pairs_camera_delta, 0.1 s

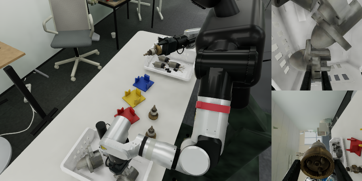R 147 -254 1050, -87 36 -32, 1 68 73, 62. L -55 332 746, 6 74 67, 55 -58 59, 17. Camera 913, 0 -68 -73

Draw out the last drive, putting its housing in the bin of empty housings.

R: position x=+0 y=+0 z=+0 rotation rx=+0.1 ry=+0.0 rz=-0.1 grip=-41 | L: position x=+0 y=+1 z=+6 rotation rx=+0.4 ry=+0.1 rz=+0.1 grip=-17
